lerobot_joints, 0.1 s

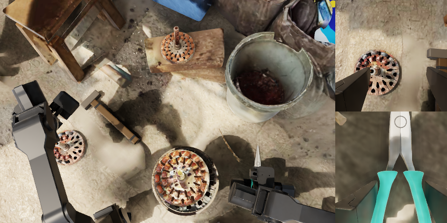R joints 71 82 36 -40 22 76, 129 -132 15, 38 -7 -92, -10 -99 3, 42. L joints 25 82 81 -63 -14 -25, 282 489 218, 28 39 -88, 81 -59 -1, 56. Camera 75 86 980, 30 8 -95, 2 -100 -8
{"right_j1.pos": 71.4, "right_j2.pos": 81.7, "right_j3.pos": 35.5, "right_j4.pos": -40.2, "right_j5.pos": 22.2, "right_j6.pos": 75.5, "right_grip.pos": 49, "left_j1.pos": 25.1, "left_j2.pos": 82.4, "left_j3.pos": 80.9, "left_j4.pos": -63.1, "left_j5.pos": -14.0, "left_j6.pos": -25.4, "left_grip.pos": 66}

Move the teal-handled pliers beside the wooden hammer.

{"right_j1.pos": 71.4, "right_j2.pos": 81.7, "right_j3.pos": 35.5, "right_j4.pos": -40.2, "right_j5.pos": 22.2, "right_j6.pos": 75.5, "right_grip.pos": 0, "left_j1.pos": 25.1, "left_j2.pos": 82.4, "left_j3.pos": 80.9, "left_j4.pos": -63.1, "left_j5.pos": -14.0, "left_j6.pos": -25.4, "left_grip.pos": 66}
